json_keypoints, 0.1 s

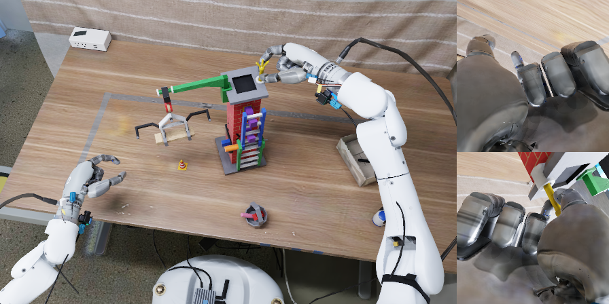R 650 -69 394, -7 76 -65, -99 -12 -3, 8, tips -43 -153 230, -43 -167 229, -20 -143 134, 1 -143 131, 21 -149 124. L 465 300 145, 49 -61 -62, 77 63 0, 30, tips -66 145 219, -65 184 219, -32 149 122, -11 151 120, 9 156 112. Camera 32 -62 1116, 47 6 -88, 12 -99 0
{"right": {"points": [659.2, -160.1, 470.9, 664.1, -67.2, 393.9, 636.6, -70.6, 393.1], "thumb": [-43.4, -153.4, 229.6], "index": [-42.9, -166.9, 229.3], "middle": [-20.0, -142.6, 134.4], "ring": [1.0, -143.4, 131.3], "little": [20.7, -148.9, 123.7]}, "left": {"points": [405.9, 372.7, 219.4, 484.7, 315.8, 144.7, 445.9, 284.0, 144.8], "thumb": [-65.7, 145.4, 219.0], "index": [-64.9, 184.4, 219.4], "middle": [-31.6, 148.8, 122.2], "ring": [-10.7, 150.9, 119.9], "little": [9.0, 156.3, 112.5]}}

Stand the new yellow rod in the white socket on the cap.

{"right": {"points": [659.3, -159.9, 470.7, 662.6, -67.3, 393.4, 638.0, -70.3, 392.7], "thumb": [-43.4, -153.3, 229.6], "middle": [-20.0, -142.5, 134.6]}, "left": {"points": [406.1, 372.7, 219.6, 485.4, 316.3, 144.7, 445.2, 283.5, 144.8], "thumb": [-65.8, 145.5, 218.9]}}
